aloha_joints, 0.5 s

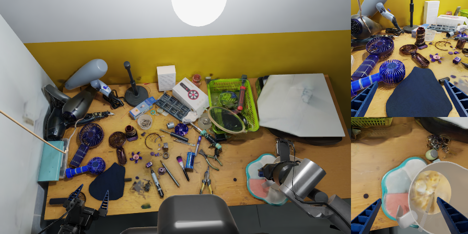R joints 46 -94 -53 -142 106 -73 138, 288 -385 159, 36 -14 -92, -6 -99 13, 87. L joints 54 12 26 -133 -69 -42 -8, 238 318 105, 93 -24 -28, -25 -97 0, 101. Camera 73 17 1111, 43 -2 -90, -3 -100 1
[0.938, 0.207, 0.459, -2.327, -1.205, -0.738, -0.142, 1.00, 0.805, -1.640, -0.919, -2.483, 1.857, -1.279, 2.413, 0.87]

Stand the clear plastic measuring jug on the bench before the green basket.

[0.938, 0.207, 0.459, -2.327, -1.205, -0.738, -0.142, 1.00, 0.854, -1.739, -0.770, -2.432, 1.988, -1.132, 2.521, 0.24]
